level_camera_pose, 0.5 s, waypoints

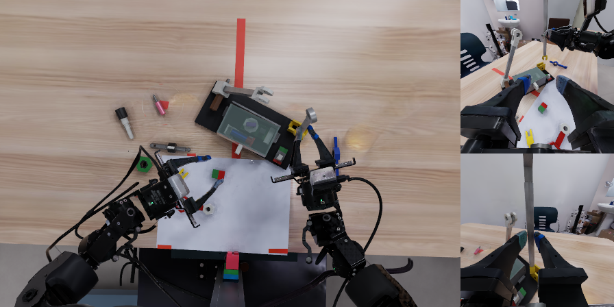R 145 1020 118, -22 -11 97, 97 1 22, 12. L -31 1044 41, 86 17 48, 48 1 -88, 45. Camera 1209, 0 100 7, 100 0 0
R536755280478489597597501522012 L492761260586517548548501412045

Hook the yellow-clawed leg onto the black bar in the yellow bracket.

R533753275460485590591501541000 L503746264589525538539502408045
